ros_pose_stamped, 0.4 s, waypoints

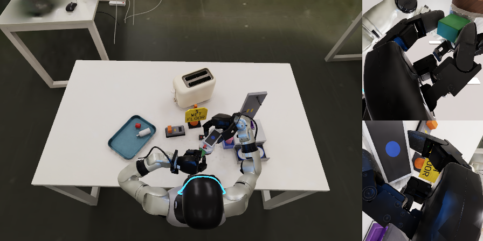R 288 -86 182, -47 26 -85, 47 88 1, 46, tips 3 56 133, 1 112 128, -40 45 61. L 213 -31 171, 74 -55 -38, 61 79 4, 29, tips -3 -68 131, -3 -103 133, -41 -42 56. Camera -120 48 1046, 50 1 -87, 1 -100 0
right_pose: {position: {x: 0.2880, y: -0.0864, z: 0.1816}, orientation: {x: -0.231, y: -0.932, z: -0.074, w: 0.268}}
right_gripper: {position: 0.0458}
right_thumb: {thumb_x: 0.0028, thumb_y: 0.0560, thumb_z: 0.1328}
right_index: {index_x: 0.0008, index_y: 0.1120, index_z: 0.1285}
right_middle: {middle_x: -0.0402, middle_y: 0.0445, middle_z: 0.0609}
left_pose: {position: {x: 0.2130, y: -0.0306, z: 0.1706}, orientation: {x: 0.276, y: 0.784, z: -0.163, w: 0.532}}
left_gripper: {position: 0.0292}
left_thumb: {thumb_x: -0.0030, thumb_y: -0.0679, thumb_z: 0.1308}
left_index: {index_x: -0.0033, index_y: -0.1027, index_z: 0.1333}
left_middle: {middle_x: -0.0408, middle_y: -0.0419, middle_z: 0.0557}

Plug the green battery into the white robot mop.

right_pose: {position: {x: 0.2880, y: -0.0864, z: 0.1815}, orientation: {x: -0.231, y: -0.932, z: -0.073, w: 0.269}}
right_gripper: {position: 0.0000}
right_thumb: {thumb_x: 0.0029, thumb_y: 0.0565, thumb_z: 0.1327}
right_index: {index_x: 0.0007, index_y: 0.1125, index_z: 0.1285}
left_pose: {position: {x: 0.2140, y: -0.0337, z: 0.1705}, orientation: {x: 0.279, y: 0.782, z: -0.164, w: 0.533}}
left_gripper: {position: 0.0000}
left_index: {index_x: -0.0034, index_y: -0.1029, index_z: 0.1334}
